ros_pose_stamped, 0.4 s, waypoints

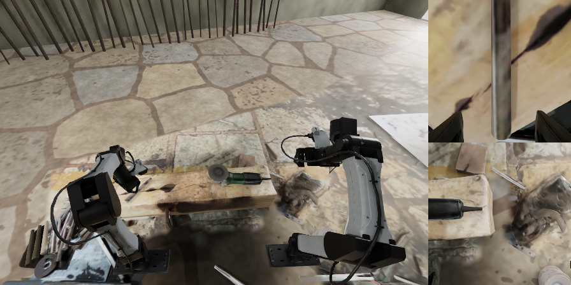R 276 -354 447, 47 1 -88, -1 -100 -2, 98. L 297 411 205, -3 -1 -100, -60 -80 2, 55. Camera -102 43 1002, 65 -4 -76, -4 -100 2
right_pose: {position: {x: 0.2755, y: -0.3536, z: 0.4466}, orientation: {x: -0.971, y: 0.007, z: -0.240, w: 0.006}}
right_gripper: {position: 0.0982}
left_pose: {position: {x: 0.2969, y: 0.4107, z: 0.2051}, orientation: {x: 0.949, y: -0.314, z: -0.012, w: 0.007}}
left_gripper: {position: 0.0552}

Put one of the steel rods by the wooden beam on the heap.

left_pose: {position: {x: 0.3016, y: 0.4013, z: 0.1678}, orientation: {x: 0.951, y: -0.310, z: -0.008, w: 0.004}}
left_gripper: {position: 0.0548}
